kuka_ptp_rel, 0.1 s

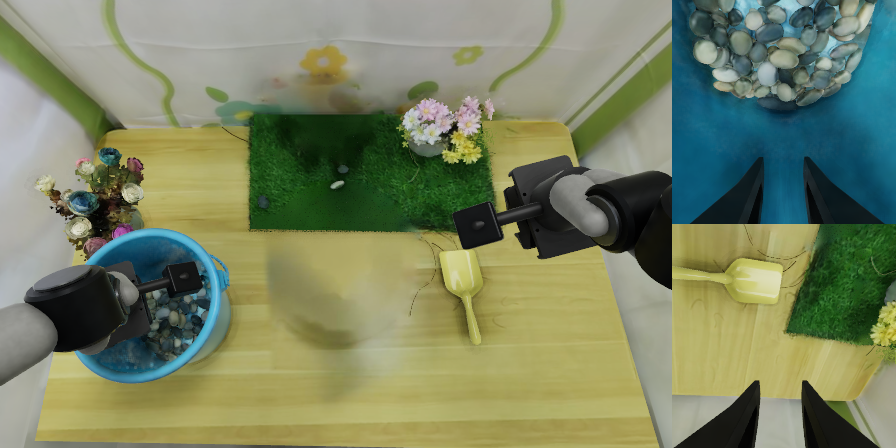R joints -84 63 -90 -118 2 30 -54, 391 -191 241, 15 0 -99, 96 25 14, 26. L joints -61 74 -88 -117 13 59 -39, 280 351 125, -11 22 -97, -91 -41 0, 25. Camera 219 35 731, 33 2 -95, 1 -100 -2

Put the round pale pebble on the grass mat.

R: GRIP(26.2)
L: PTP_REL {A1 1.21, A2 -0.24, A3 0.17, A4 0.78, A5 -0.01, A6 -0.79, A7 0.78}
L: GRIP(26.0)
